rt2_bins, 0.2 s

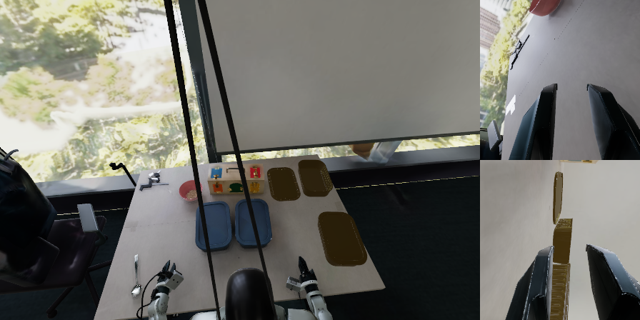R 240 -225 63, 98 12 -12, 12 2 99, 24. L 239 333 62, 96 -1 -27, -22 -60 -77, 24. Camera -65 19 1007, 70 0 -72, -2 -100 -2

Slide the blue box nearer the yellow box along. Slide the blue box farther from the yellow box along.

0 133 146 128 129 129 135 181 132 114 128 148 118 109 180
